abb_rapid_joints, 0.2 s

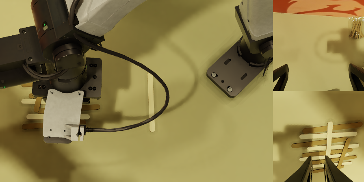R joints 63 104 70 -50 0 -73, 158 -1 49, 5 9 -99, 69 72 10, 21. L joints 13 77 98 -83 6 11, 275 355 309, 48 0 -88, 1 -100 1, 98. Camera -88 74 737, 24 -22 -94, -69 -72 0
T_ROB_R: MoveAbsJ [63.0,104.1,70.0,-49.9,0.0,-73.5], vmax, fine, tool0;
T_ROB_R: g_MoveTo 20.8;
T_ROB_L: MoveAbsJ [12.8,76.7,97.5,-83.0,5.9,10.5], vmax, fine, tool0;
T_ROB_L: g_MoveTo 98.2;

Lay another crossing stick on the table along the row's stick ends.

T_ROB_R: MoveAbsJ [61.7,108.3,75.8,-51.3,0.0,-75.3], vmax, fine, tool0;
